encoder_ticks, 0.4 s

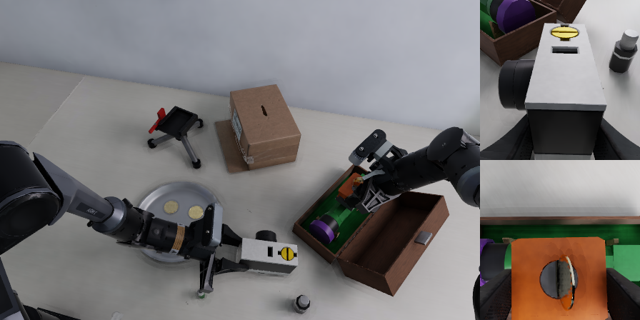R joints -7 108 -79 26 57 -72, 402 -220 123, 19 36 -91, 86 -51 -2, 66. L joints -34 113 -32 54 -52 -15, 234 -10 50, 18 -85 -49, -98 -21 0, 42. Camera 1 -67 688, 58 15 -80, 25 -97 0
1966,3278,1154,2341,2699,1233,66,1665,3337,1681,2665,1453,1878,42

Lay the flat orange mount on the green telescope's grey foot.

1976,3284,1164,2347,2667,1235,61,1665,3337,1681,2665,1453,1878,0
